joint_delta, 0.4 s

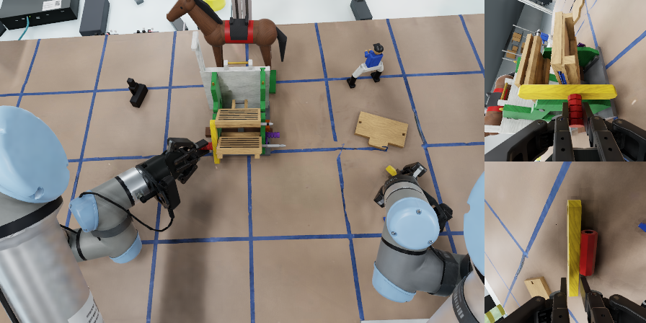R joints 80 -64 151 -217 -103 124, 453 -378 30, 56 -33 -76, -47 63 -62, 19. L joints -80 -135 -136 59 33 99, 529 110 90, 61 -73 -30, -43 2 -90, 20. Camera 175 -20 791, 40 4 -91, -2 -100 -5

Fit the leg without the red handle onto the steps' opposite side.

R497513495491502498501 L500500500500500500480
